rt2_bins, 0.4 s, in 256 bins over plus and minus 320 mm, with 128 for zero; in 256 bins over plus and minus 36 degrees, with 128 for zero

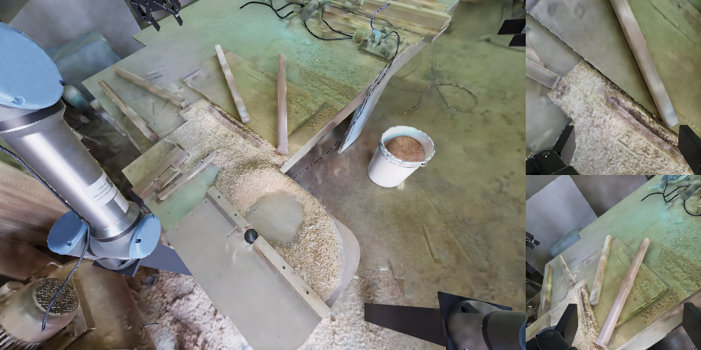R 488 -379 461, 61 72 -34, 53 -69 -50, 87. L 699 484 380, 22 -10 -97, 11 -99 13, 87. Camera -21 -56 716, 47 21 -86, 22 -97 -11

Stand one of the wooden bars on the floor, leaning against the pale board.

0 128 128 128 128 128 128 1 161 66 79 136 145 133 1
